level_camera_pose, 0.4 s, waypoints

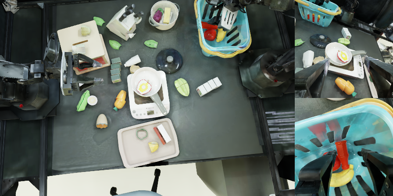R 247 693 480, -43 85 29, 26 -19 95, 44. L -160 596 210, 97 21 11, 19 -38 -91, 60. Camera 783, -1 98 21, 100 1 0
R562673370457585529526481595044 L460649302597521511519462409060

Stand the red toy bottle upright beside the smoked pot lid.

R560691370453583529531484594043
